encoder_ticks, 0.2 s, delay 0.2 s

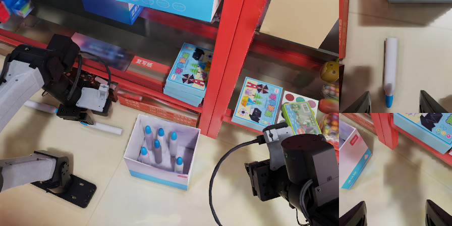R joints 45 53 61 -60 5 5, 182 -154 232, 50 39 -77, 62 -78 0, 57. L joints 8 64 54 -74 18 86, 185 292 132, 13 -29 -95, -98 -20 -8, 47. Camera -78 -51 811, 45 19 -87, 39 -92 0
2565,2647,2747,1371,2100,2108,57,2136,2781,2657,1209,2250,3023,47

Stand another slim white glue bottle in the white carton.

2565,2647,2747,1371,2100,2108,58,2175,2834,2565,1326,2266,3117,48
